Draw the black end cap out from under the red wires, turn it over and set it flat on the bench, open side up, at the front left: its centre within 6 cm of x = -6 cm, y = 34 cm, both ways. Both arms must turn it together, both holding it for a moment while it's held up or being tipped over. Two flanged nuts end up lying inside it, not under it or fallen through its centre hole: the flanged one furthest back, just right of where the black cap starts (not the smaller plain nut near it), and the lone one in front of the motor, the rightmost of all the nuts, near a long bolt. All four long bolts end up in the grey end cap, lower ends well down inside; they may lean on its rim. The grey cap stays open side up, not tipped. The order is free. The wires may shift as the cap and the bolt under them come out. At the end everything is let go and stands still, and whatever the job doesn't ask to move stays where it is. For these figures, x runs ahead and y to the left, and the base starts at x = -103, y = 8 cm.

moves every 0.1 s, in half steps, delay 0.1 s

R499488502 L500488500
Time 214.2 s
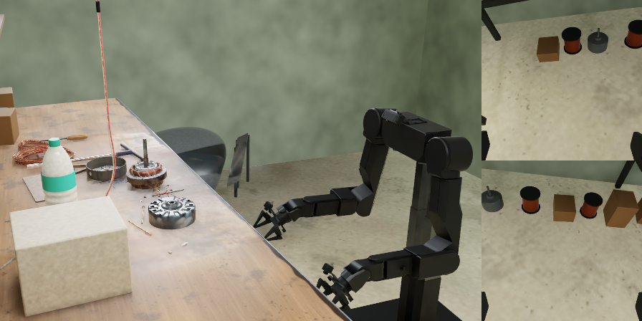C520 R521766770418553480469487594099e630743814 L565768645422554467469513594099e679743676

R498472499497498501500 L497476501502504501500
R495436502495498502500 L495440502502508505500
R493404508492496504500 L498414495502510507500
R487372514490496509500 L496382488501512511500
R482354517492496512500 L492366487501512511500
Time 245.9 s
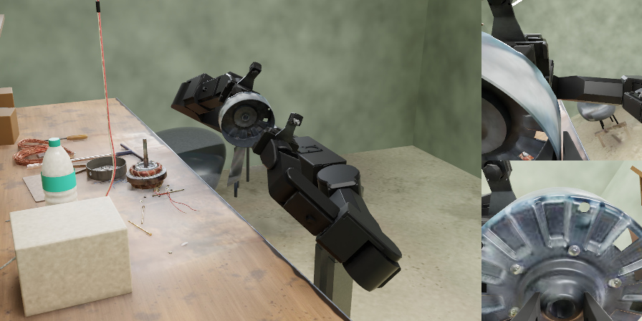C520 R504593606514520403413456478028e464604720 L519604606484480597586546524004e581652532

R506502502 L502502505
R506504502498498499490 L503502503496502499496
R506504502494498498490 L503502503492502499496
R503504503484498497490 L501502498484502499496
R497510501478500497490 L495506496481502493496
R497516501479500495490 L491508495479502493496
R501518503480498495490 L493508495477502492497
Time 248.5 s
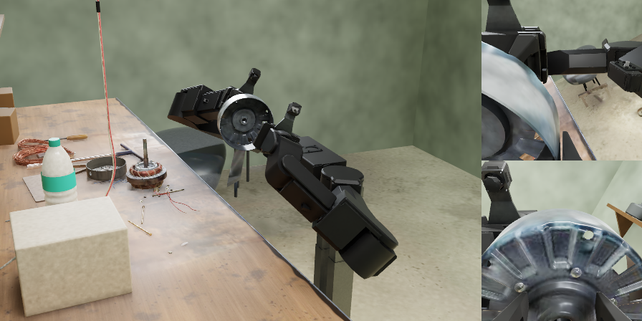C520 R505592606515495401411455489046e460611719 L519605604484505599588546512003e578645533

R496516501 L506492502
R496516499 L506492500
R498516499 L506492500
R496516499 L506492500
R496518499 L506492500
R495518509 L506492500
R493518521 L506492502
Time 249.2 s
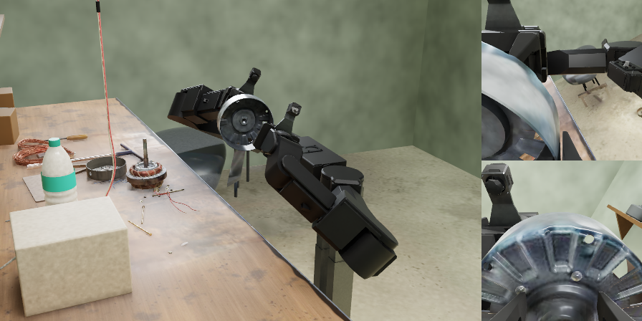C520 R505592606515495401411455489047e460612720 L519605604484505599588546512003e578645533

R484526541505502498500 L503500503497500501497
R468532557508506496500 L501508504492500497497
R456550555515512488500 L497522508485498495497
R452562547520516484500e488538553 L497528514479496493497e507476505
R473554529517510489500e490530530 L504512514487498495497e509476505
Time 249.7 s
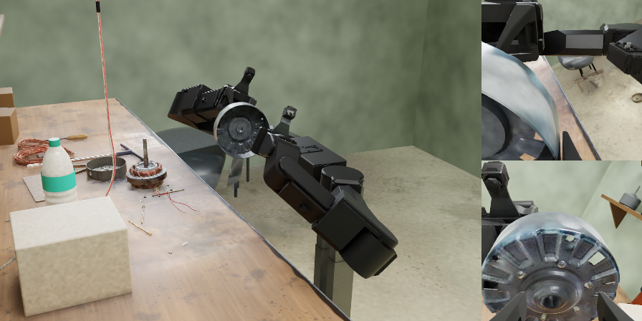C520 R499595617509499400409458493047e459614730 L516611604481516597590543510003e578644533

R473554529517512487480 L500520513483498494497
R464564536525518483480 L494534511475494491497
R472548531518514489490 L500518513485498495497
R471548530519516488500 L503516516484500497497
R467562535525520483500 L496530518475496491497
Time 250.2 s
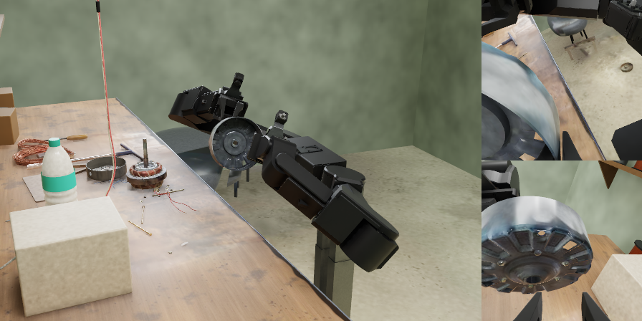C520 R491605624494514401404472501026e460617739 L513621606477538590592537508003e578639533

R479548531518512491500 L502518520484500492497e494476504
R472550533518514489500 L504518520483502494497e494474504
R466562537525522483500 L495530515475496493497
R477550530518516489500e502510520 L498520518485500495497
R479548531518514489500e502512520 L497524520480500495497
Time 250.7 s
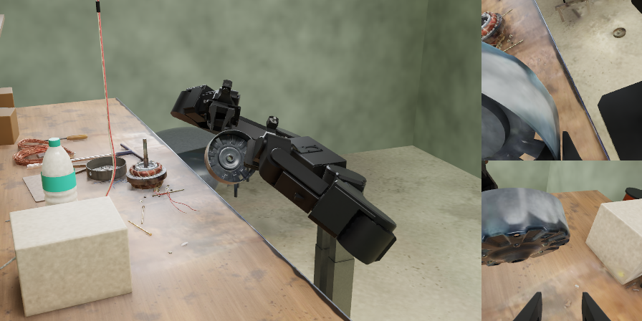C520 R483614633482530406403481513026e462617745 L511631609479556580596528505003e575635534

R468558538523518483500 L490534516473494493497
R475552529519514488500 L496522518482500496497
R470552532519516488500 L498522518480500495497e487470508
R468564538527520484500 L490532516473494493497e483462511
R474550531519516488500 L497522516480498495497
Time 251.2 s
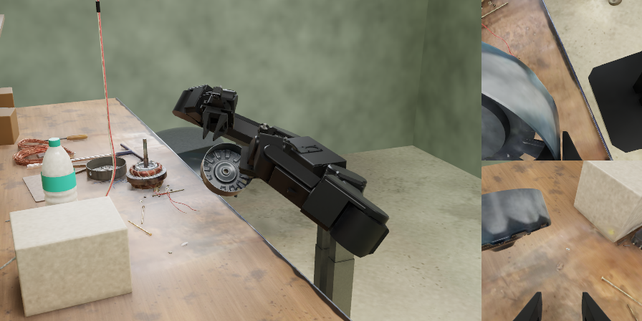C520 R477622639474544414404489524026e463617749 L508640610479572566597522506003e571631535

R476548532519516488500 L498526518481500493497
R471564541525520483500 L488534515473494493497
R476550532519514488500 L493524519480500495497
R475552536520516486500 L497524520480502495497e479456518
R469560542526522481500 L489532513473494493497e475444523
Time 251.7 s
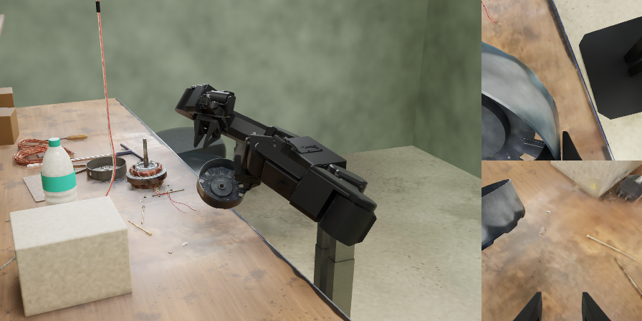C520 R471630646467559426407495537026e465617753 L505649613484585550599515507003e565625537

R474548533519516488500e501510511 L493522514479498493497
R472546533517516487500e499510510 L495526520481502493497
R465558539521520482500 L488536515473494493497
R470554532519516483500 L493526514481498493497e475450529
R465550532519520483500 L497524520481502493497e472442537
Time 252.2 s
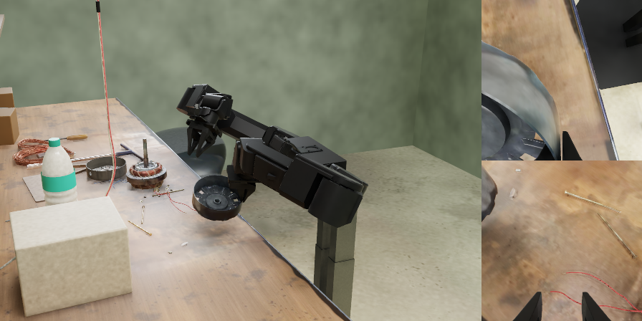C520 R464640655464574443414497550026e466616755 L503660616492595529599505509003e556615543

R460560543524526479500 L487532508470492494497
R467546533518518485500 L491526514480498495497
R469540534515518486500 L501534515481502493497
R463552544521524482500e514482507 L495544507477496492497e462456544
R469544536518520485500e516478508 L499536510484500492497e470452545
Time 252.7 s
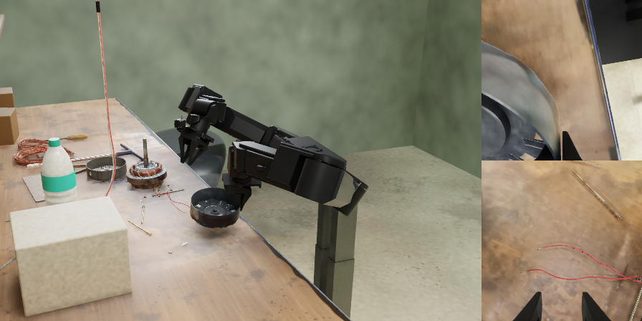C520 R457651662467586461422499563026e467615755 L500670616498600509599501516003e548607550

R467542539520522486500 L502524507486502497497
R463552544524524481500 L497524503489498501497
R471548534518518485500 L501522503492498497497
R469544534515520486500 L503516510
R466554543522524480500e506480487 L502514507
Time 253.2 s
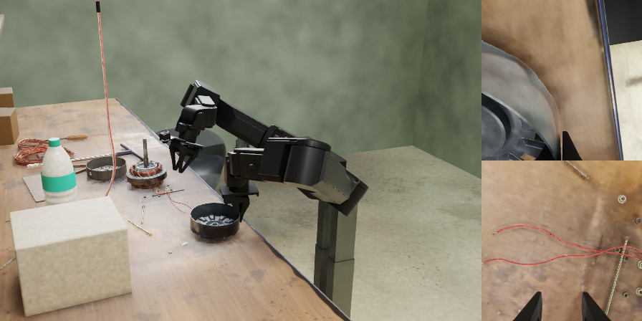C520 R452658670471593477432497573026e469611755 L500676616501600500599500516003e542602556

R469546534518520485500e510476489 L500510506
R471538535519520488500 L502506507e496494507
R474546533520518486500 L500504506e497492508
R474550531518516485500 L501506504
R481546525512512489500 L501504504
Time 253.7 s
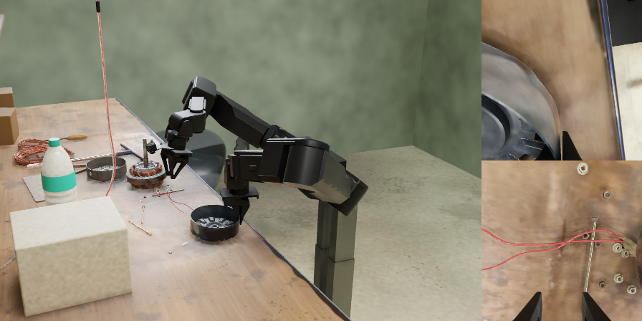C520 R444667678480598495445493583026e470608752 L500678616500600500599500516004e541602556

R485548520511510491500e495498484 L501504504
R491550520512508489500e495496484 L501504504
R493540519510506491500 L501504504
R494524513506504494500 L501504504
R495526513506504494500 L501504504
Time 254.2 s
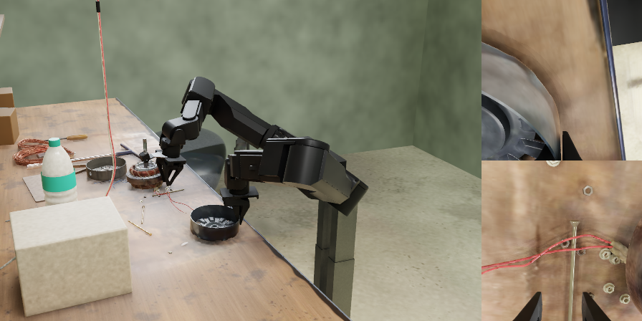C520 R441673681483599501449490585026e469608750 L500678616500600500599500516004e541602556

R497530514506504494500 L503504503
R499532510504502495500 L503502503
R499536510504502495500 L503502503
R502536511505502493500 L503502503
R503530510505502493500 L503502503
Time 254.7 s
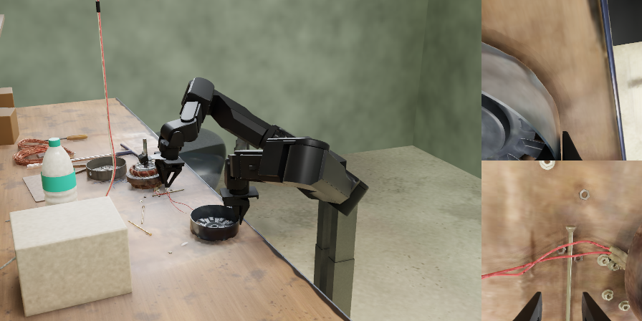C520 R440675681483599501449490586026e469608750 L500678616500600500599500516004e541601557

R503526510505502493500 L503502503
R503524510505502493500 L503502503
R502524511504502495500 L503502503
R503524510504502495500 L503502503
R505524510505502493500 L501502503
R505524510505502493500
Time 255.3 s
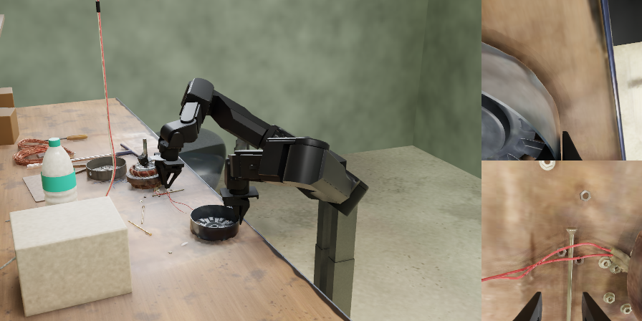C520 R440675681483599501449490586026e468609750 L500678616499600500599501517003e541601557

R503524510505502493500
R503524510505500493500
R503524510505502493500
R503524510504502495500
R503524510504502495500
R505524510505502493500
R507530517503502497500
R509536524501504503500
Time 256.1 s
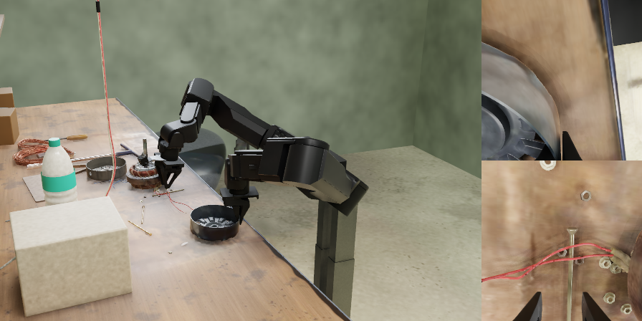C520 R440675681482598501450490586026e468609750 L500678616499600500599501517003e541601557

R513548530499504502500
R519556532501502498500
R517552525
R512544515504498495500
R509538510504498495500
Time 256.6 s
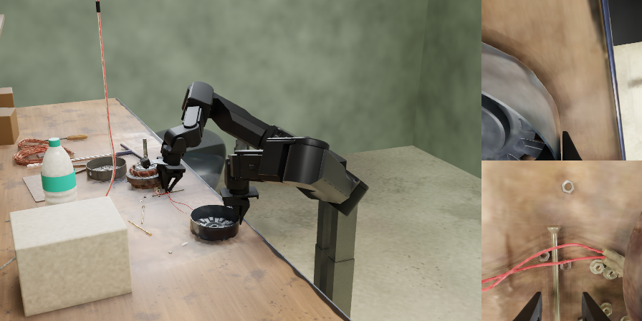C520 R440681685477597499453490587026e468613754 L500678616499600500599501517003e541601557

R511540512505500493500
R511538512505500493500
R511538512505500493500
R511538512505500493488
R512540513505500491488
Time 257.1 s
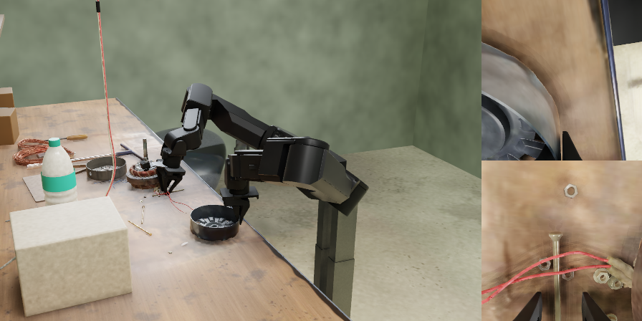C520 R439683684476597498452490587024e467614753 L500678616499600500599501517003e541601557

R512540515505500491487
R511540517507502492495e489526502
R513540517508502490500
R516538516506502489500
R513538517506500489500
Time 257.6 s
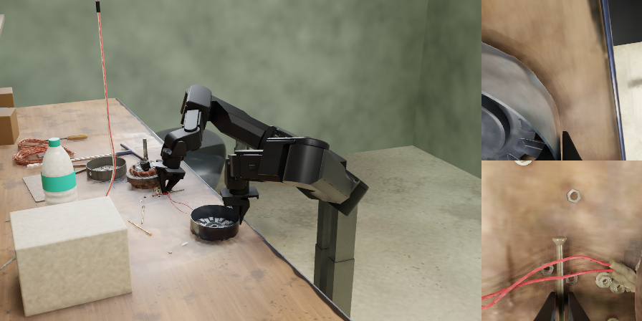C520 R439683684475597498452489587008e466615753 L500678616499600500599501517003e541601557

R514538515506500489500
R513538517506502489500
R513538517506502489500
R514538515506502489500
R514538515506502489500
R514538515506500489500
R513538517506500489500
R513538517506502489500
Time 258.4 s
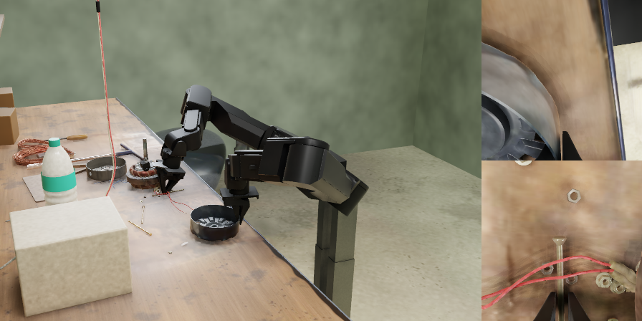C520 R439683684475597498452490587008e466616754 L500678616499600500599501517003e541601557

R513538517506502489500
R513538517506502489500
R513538517506502489500
R514538515506502489500
R513538517506502489500
R513538517506500489500
R513538517506500489500
R513538517508502490500
R513538517508502490500 L502502501500500500521
R514538515506502489500 L502502501500500500521
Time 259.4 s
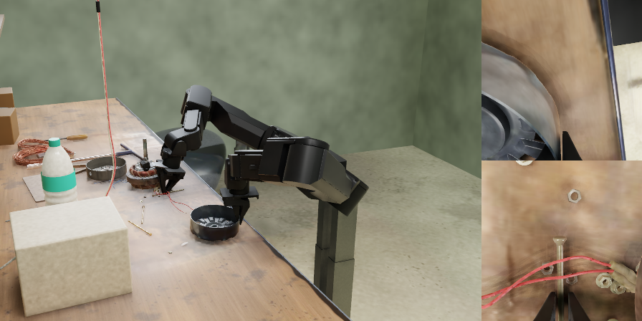C520 R439683684475597497452490587008e466616754 L500678617499600500599501516006e541601557

R514538515506502489500 L501500498500500500515
R514538515508502490500 L494496498
R514538515508502490500 L492496497
R514538515508500490500 L492494497
R514538515508500490500 L493494495
R516538516506502489491 L492494497
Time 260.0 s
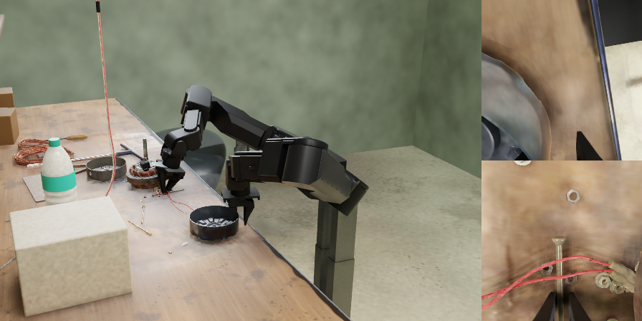C520 R439683684475597497452490587009e466616754 L501679617501600500599499515023e540601557

R516538516506502489491 L492494497
R514538515508500490494 L492494497
R514538515508500490494 L492494497
R514538515508500490494 L493494495
R514538515508500490494 L492482497499498502507
R516538516508502490494 L494470498499498502507
R514534515508502490494 L491446501
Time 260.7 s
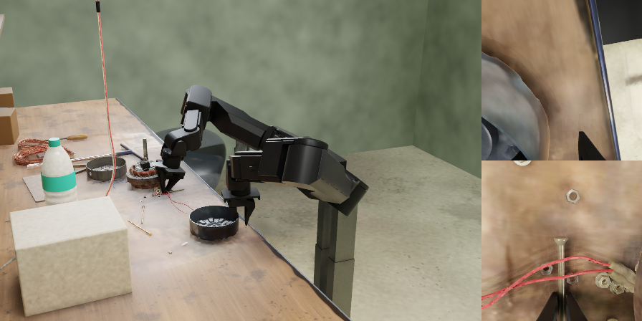C520 R439683684475597497452490587006e466616754 L502679617502600499599498515027e541601557

R514530515508500490494 L480424502502498507500
R514518515506500489494 L459430515504494512500
R514508515506500489494 L445446525505488510500
R517500519505502493494 L437464535506484508500e475470540
R521494520504502495494 L427472538509480511500e471476541
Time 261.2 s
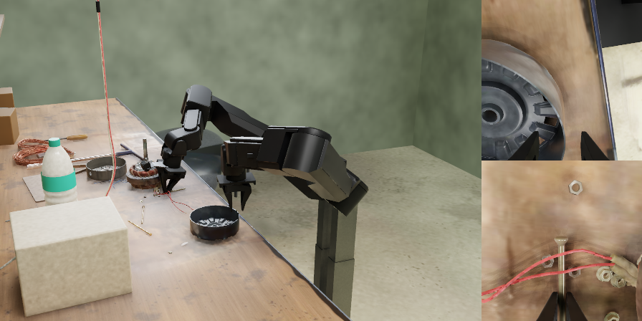C520 R440682684477597499452490587006e467615754 L497668620501600502598498518029e542596561

R533498526504502495494 L433478534507480509500
R541508529504500495494 L442484526508484507500
R543512528504498495494 L452488522509486505500
R531512521502500494494 L470492513505490504500
R523512514502498494494 L475490512505492504500
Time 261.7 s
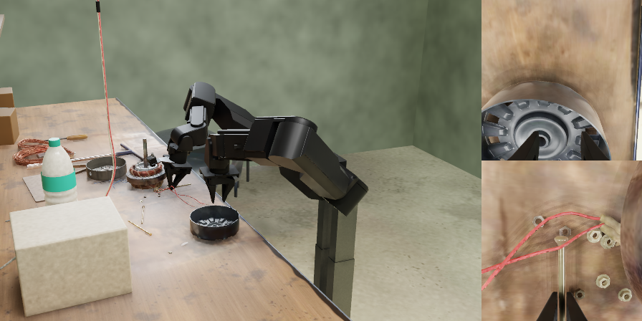C520 R445680688477597500453489587006e469613757 L485665628495600506595503530029e535593568

R517512512502500494494 L474490514505492504500
R519512513504500495494 L472490514505492504500
R517512512502500494494 L476490513506494502500e485510499
R517512512 L478490509506494502500e489510496
R517512512502500494494 L479490512505494504500
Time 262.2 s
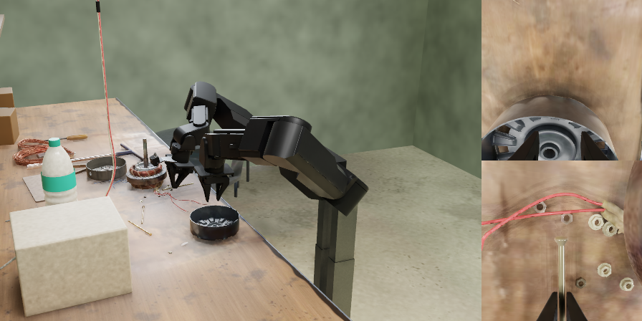C520 R447680689477597500452489587006e470613758 L481666630494599508594503534029e532593570

R517512512504500495494 L480488510505494504500
R517512512504500495494 L479488512503496503500
R515512512 L483488507503494503500
R514514509502500494494 L489488507
R511514510502500494494 L492488504
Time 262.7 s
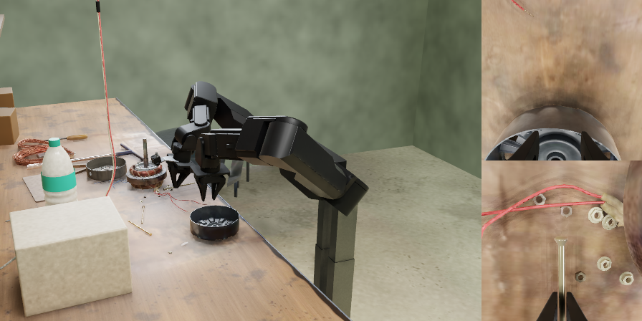C520 R448680690477597500453489587006e470613759 L478666632492599509593504538029e530594571

R511514510502500494494 L492490504
R511514510502500494494 L493488502
R511514510504500495494 L493488502
R511514510504500495494 L493488502
R512514508502500494494 L493488502
R512514508502500494494 L492488504
R512514508504500495494 L493492502
R511514510504500495494 L497494501
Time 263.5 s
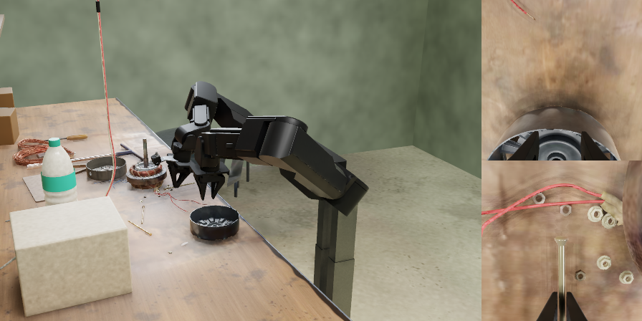C520 R448680690477597499453489588006e470613759 L477665632492599510592504538029e530594571

R512514508504498495494 L498496499
R512514508504498495494 L498496499
R512514508502498494494 L498496499
R510512508 L498496499
R511514510504500495494 L498496499
R509514510504502495494 L498496499
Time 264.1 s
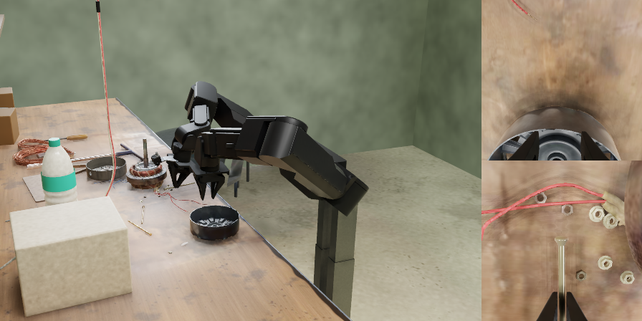C520 R448680690477597499452490587006e470613759 L477665632492599510592504538029e530594571

R509514510 L498496499
R510514508504500495494
R510514508504500495494
R510514508
R510514508
R516496514502498494494 L473500516506494502500
R523476521 L447500530509486505500
R511476517 L459504526503490503500
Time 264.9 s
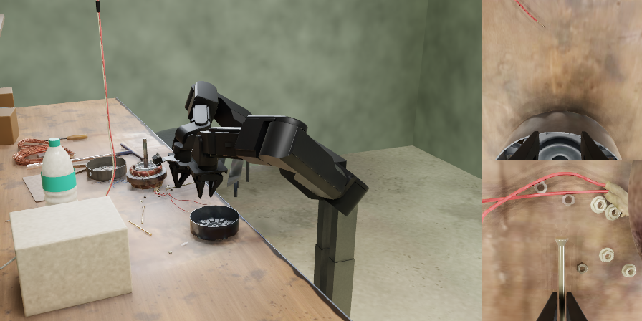C520 R450679691480598500452490587006e472613760 L474664633489599512591505542029e529594571

R502470526497500503494 L472508524502494501500
R501460539497496501494 L468506525506490502500e468522506
R493440551494498504494 L459506528506488502500e460528505
R491466533 L476510521
R479476537495504502494e539492535 L474508519501496503500
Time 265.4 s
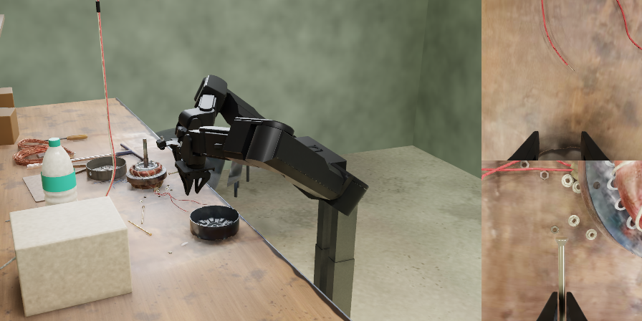C520 R451668698478598497448491585006e481610771 L465664640486598516586503551029e522597575

R472470550496500501494e548496544 L466506520502492505500
R465452564492506504495 L459508526505492504500
R469472546492506504494 L473510518e471526505
R464484543495504502494 L472510520503494503500e470530502
R455482552497500503494 L466510524505490504500
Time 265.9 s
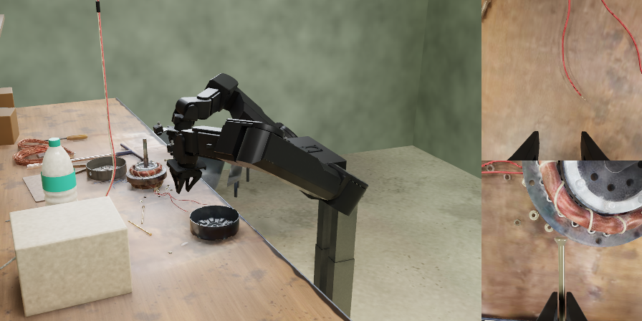C520 R446660708475597493445492583006e491612781 L457665645482596519581504558029e516600578

R444476563491504501494 L461512529503490503500
R458484547491506501495 L473508522501494503500
R448490533493506502494 L474510521503494503500e472526507
R436492527497500503494 L467510522505492504500e468532506
R419492533495504502494 L462516531508492503500
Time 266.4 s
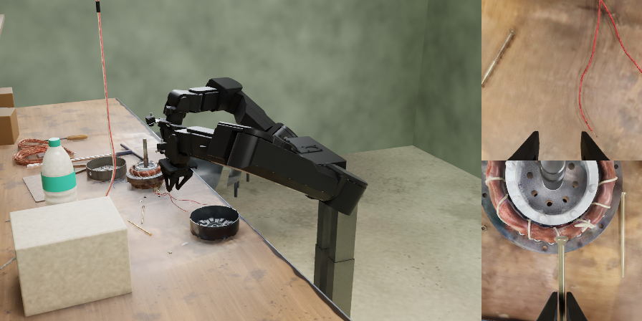C520 R437655717473596488443494582006e494616786 L449665649477595521576504565029e511603581

R444504527497506497494 L475512523
R442506520497506497495 L474508521501494503500
R431504510496498501494 L466510520503490503500
R416504509496502501494 L461516527505490504500e468530521
R438502508 L475514523503494503500e473530512
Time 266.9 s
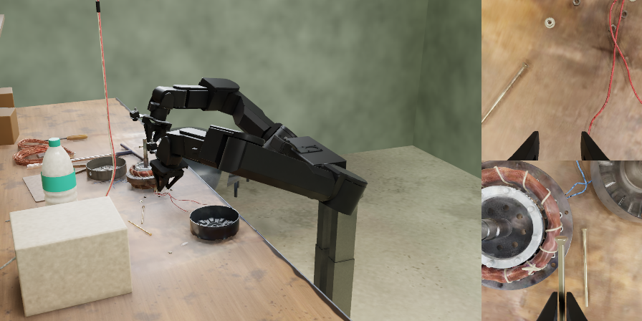C520 R422654721471594483442496581006e491616784 L441667654473594523570503571029e505607585

R439500505498502499495 L475514523504494501500
R430502501496498501494 L467512523503492503500
R416504503494500500495 L461514529504492506500
R439504505 L474514521503494503500
R439506506496504499494 L475516519501494503500
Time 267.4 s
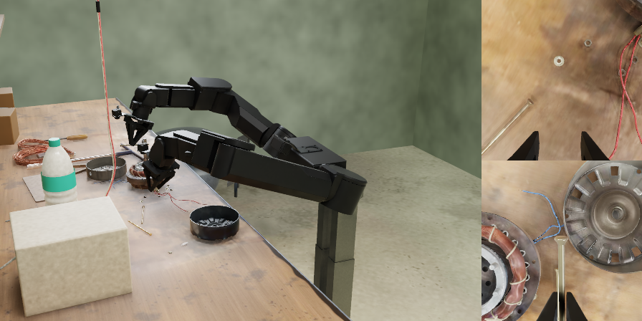C520 R405653721469593480440497580006e483615776 L433669660469592525564501577029e499612590

R430510501496500501495 L467516523503492503500
R423516503496502499494 L466520526503492503500
R441512505 L476520521501494503500
R452518509498504499494 L481518512e483526511
R463524504e476518483 L484520509499498502500e485526507
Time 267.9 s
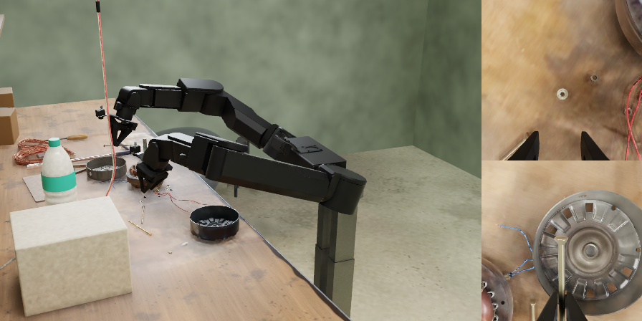C520 R391653721468592476438499578006e476615769 L426671664464590524559502581029e495615595

R470532502499502497494 L489526513
R474530502 L492522512
R477522505 L492516510499500502500
R480520504500500500494 L492518506
R485518501 L496516505
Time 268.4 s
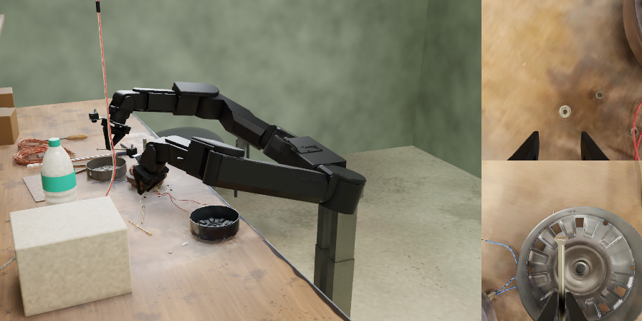C520 R387657721468591474438500578006e473617766 L424674666464590526558499582029e493618596

R490522503 L497518503
R493524502 L499520504
R495528502 L499526502
R497526503 L499526502
R497522503 L501522503
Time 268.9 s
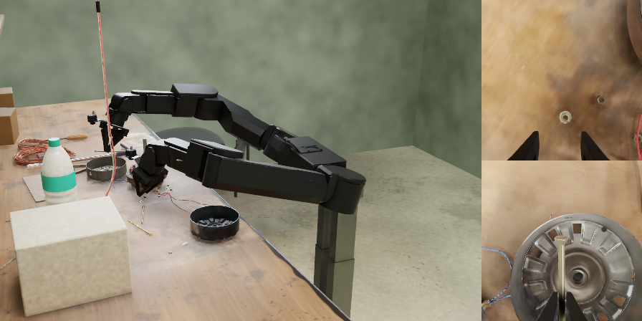C520 R385659720467591473438501578006e472618766 L424676666464589527558499582029e493619596

R499518504 L501516503
R499518504 L502514501
R499518504 L502514501
R499518504 L502514501
R499518504 L502514501
R499512502 L502514501
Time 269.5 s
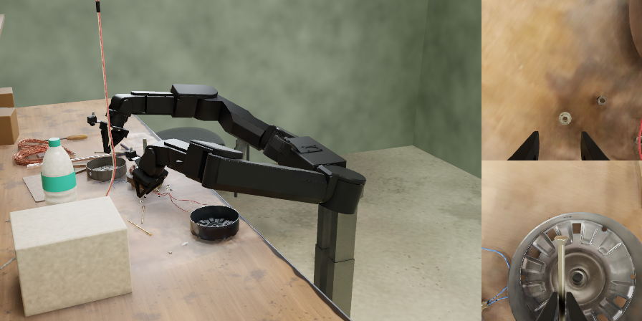C520 R385660721468591474438500578006e472619766 L423677666464589526558499582029e492620597

R499506502 L503512503
L501506503
L501502503
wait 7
R499510497 L497504501
R497518497 L496508505
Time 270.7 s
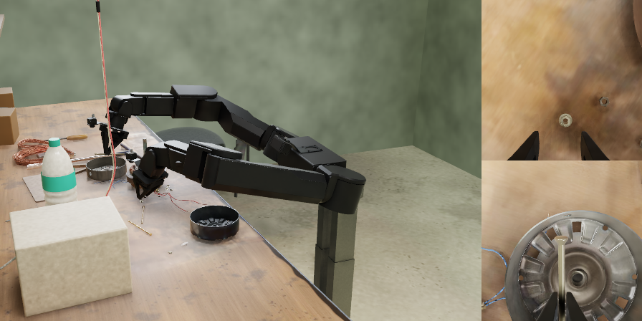C520 R385662721468591474438500578006e471620766 L423678666464590525558500581029e492621598

R498534495 L495514509
R498546493 L490518511
R503552497 L488516504
R511554499 L489514501
R510544501 L491510497
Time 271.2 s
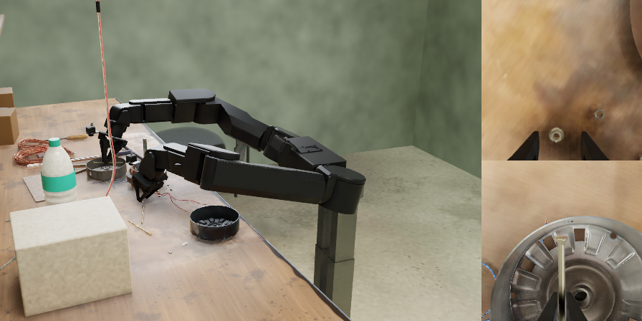C520 R383670719467591474438500578006e470622765 L423681669464590525559500581029e491622600

R510538508 L492510499
R508526509e501522515 L494512500
R506518506e500518513 L496512499
R506506500496500499514 L497514497
R504498501498500499513 L499516497e494520494
